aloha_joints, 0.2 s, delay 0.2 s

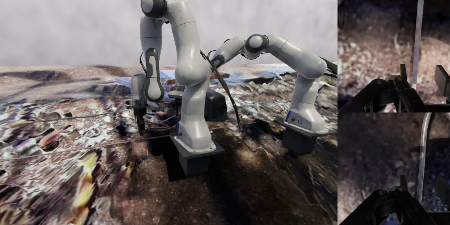R joints 42 58 22 -77 -23 130 111, 381 282 79, -2 3 -100, 68 74 1, 41. L joints 44 18 -7 -164 -41 183 -16, 215 585 56, 0 1 -100, -100 -4 0, 40. Camera -756 683 533, 91 -25 -34, -27 -96 0
[0.769, 0.315, -0.118, -2.859, -0.710, 3.202, -0.272, 0.46, 0.735, 1.019, 0.389, -1.336, -0.400, 2.275, 1.932, 0.46]

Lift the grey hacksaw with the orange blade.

[0.770, 0.315, -0.119, -2.859, -0.710, 3.202, -0.271, 0.46, 0.782, 1.090, 0.358, -1.233, -0.411, 2.239, 1.953, 0.45]
